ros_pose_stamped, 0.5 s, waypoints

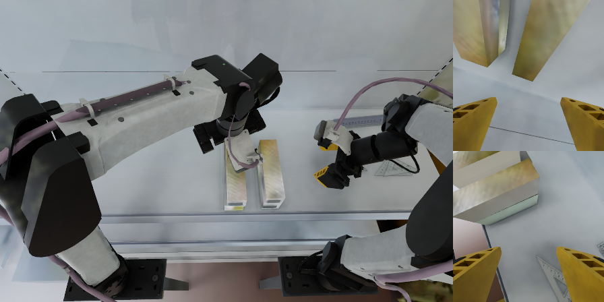R 246 -249 89, 20 54 -82, 92 -40 -3, 81. L 298 -19 137, 34 1 -94, -38 92 -13, 93. Camera -28 -2 620, 50 -2 -87, -2 -100 1
right_pose: {position: {x: 0.2465, y: -0.2494, z: 0.0891}, orientation: {x: -0.800, y: -0.519, z: -0.244, w: 0.179}}
right_gripper: {position: 0.0809}
left_pose: {position: {x: 0.2982, y: -0.0194, z: 0.1365}, orientation: {x: -0.201, y: 0.965, z: -0.031, w: 0.167}}
left_gripper: {position: 0.0935}

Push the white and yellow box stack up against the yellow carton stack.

right_pose: {position: {x: 0.2361, y: -0.2039, z: 0.0607}, orientation: {x: -0.702, y: -0.631, z: -0.240, w: 0.229}}
right_gripper: {position: 0.0810}
left_pose: {position: {x: 0.3454, y: 0.0330, z: 0.1558}, orientation: {x: -0.285, y: 0.941, z: -0.032, w: 0.178}}
left_gripper: {position: 0.0940}
